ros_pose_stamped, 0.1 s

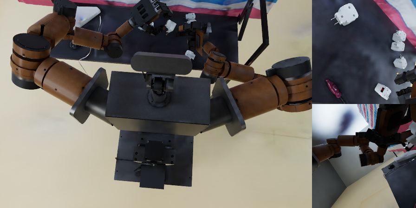R 430 -81 194, 2 99 15, -21 -14 97, 69, tips -95 -70 152, -116 -141 156, -92 -160 152, -37 -90 43, -19 -109 36. L 467 -4 216, 6 -62 -78, 88 -34 33, 32, tips -94 76 147, -102 122 147, -66 124 145, -36 90 44, -19 109 34. Camera -296 -2 1281, 27 1 -96, 8 -100 1
right_pose: {position: {x: 0.4299, y: -0.0808, z: 0.1940}, orientation: {x: -0.060, y: 0.651, z: 0.752, w: 0.086}}
right_gripper: {position: 0.0687}
right_thumb: {thumb_x: -0.0949, thumb_y: -0.0699, thumb_z: 0.1525}
right_index: {index_x: -0.1159, index_y: -0.1409, index_z: 0.1559}
right_middle: {middle_x: -0.0925, middle_y: -0.1603, middle_z: 0.1523}
right_ring: {ring_x: -0.0370, ring_y: -0.0902, ring_z: 0.0431}
right_little: {little_x: -0.0188, little_y: -0.1091, little_z: 0.0356}
left_pose: {position: {x: 0.4671, y: -0.0043, z: 0.2160}, orientation: {x: 0.804, y: 0.493, z: -0.147, w: 0.297}}
left_gripper: {position: 0.0323}
left_thumb: {thumb_x: -0.0940, thumb_y: 0.0757, thumb_z: 0.1472}
left_index: {index_x: -0.1016, index_y: 0.1215, index_z: 0.1474}
left_middle: {middle_x: -0.0659, middle_y: 0.1238, middle_z: 0.1447}
left_ring: {ring_x: -0.0363, ring_y: 0.0902, ring_z: 0.0440}
left_little: {little_x: -0.0188, little_y: 0.1095, little_z: 0.0344}

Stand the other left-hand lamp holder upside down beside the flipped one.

right_pose: {position: {x: 0.4308, y: -0.0806, z: 0.1946}, orientation: {x: -0.052, y: 0.644, z: 0.758, w: 0.087}}
right_gripper: {position: 0.0680}
right_thumb: {thumb_x: -0.0943, thumb_y: -0.0701, thumb_z: 0.1523}
right_index: {index_x: -0.1160, index_y: -0.1410, index_z: 0.1559}
right_ring: {ring_x: -0.0371, ring_y: -0.0902, ring_z: 0.0430}
right_little: {little_x: -0.0192, little_y: -0.1093, little_z: 0.0349}
left_pose: {position: {x: 0.4663, y: -0.0053, z: 0.2172}, orientation: {x: 0.814, y: 0.488, z: -0.129, w: 0.288}}
left_gripper: {position: 0.0313}
left_thumb: {thumb_x: -0.0946, thumb_y: 0.0760, thumb_z: 0.1469}
left_index: {index_x: -0.1022, index_y: 0.1224, index_z: 0.1477}
left_middle: {middle_x: -0.0664, middle_y: 0.1246, middle_z: 0.1449}
left_ring: {ring_x: -0.0366, ring_y: 0.0905, ring_z: 0.0433}
left_little: {little_x: -0.0189, little_y: 0.1096, little_z: 0.0341}
